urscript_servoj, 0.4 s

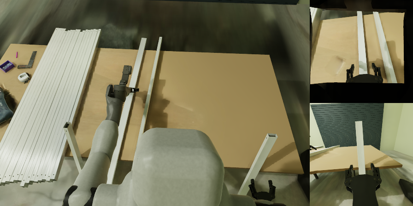R joints -40 6 30 -69 44 -52 55, 208 -420 57, 99 2 12, 2 -100 0, 71. L joints -40 9 12 -53 -16 48 1, 677 248 55, 68 -3 -73, -5 -100 0, 71. Camera -69 36 1072, 54 5 -84, 9 -100 0
servoj([-0.7060, 0.1048, 0.5187, -1.2057, 0.7688, -0.9106, 0.9583]) # right
rq_move(4) # right
servoj([-0.6932, 0.1601, 0.2117, -0.9202, -0.2836, 0.8412, 0.0197]) # left
rq_move(5) # left

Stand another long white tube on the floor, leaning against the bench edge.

rq_move(0) # right
servoj([-0.7088, 0.1529, 0.2188, -0.8621, -0.2771, 0.7961, 0.0088]) # left
rq_move(0) # left
